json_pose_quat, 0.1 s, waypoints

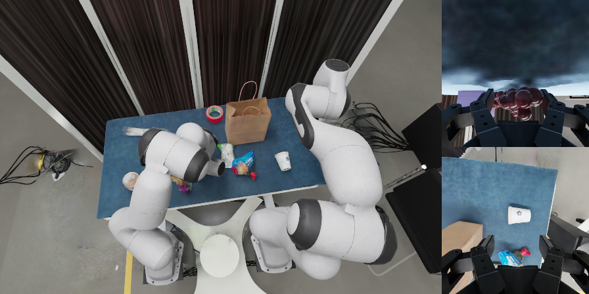R 382 -409 358, 0 0 -100, -99 -16 0, 60. L 465 189 17, 51 73 -46, -82 57 1, 61. Camera -133 -22 1202, 47 -3 -88, -9 -100 -2
{"right": {"position": [0.382, -0.409, 0.358], "rotation": [0.001, 0.761, -0.649, 0.000], "gripper": 0.060}, "left": {"position": [0.465, 0.189, 0.017], "rotation": [0.459, -0.391, 0.759, 0.244], "gripper": 0.061}}

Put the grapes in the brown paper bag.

{"right": {"position": [0.381, -0.409, 0.358], "rotation": [0.000, 0.760, -0.650, 0.002]}, "left": {"position": [0.464, 0.190, 0.021], "rotation": [0.454, -0.399, 0.759, 0.241], "gripper": 0.028}}
